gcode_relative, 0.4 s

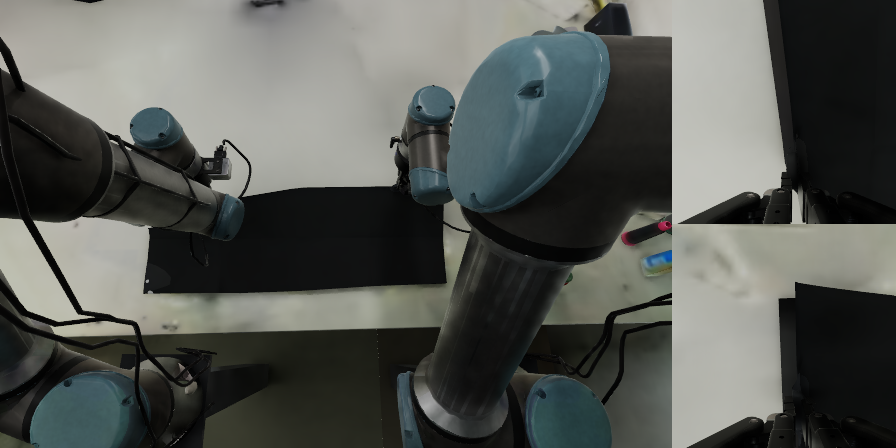R 482 -170 91, -1 0 -100, -100 -3 1, 9. L 439 301 81, 0 0 -100, -100 -3 0, 9. Camera 82 2 948, 32 -1 -95, 1 -100 2

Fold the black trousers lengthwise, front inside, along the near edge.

T1 G91 G1 X4.1 Y0.2 Z-11.3 A0.0 B0.0 C0.0 S0.0
T2 G91 G1 X3.0 Y0.7 Z-8.7 A0.0 B0.0 C0.0 S0.0
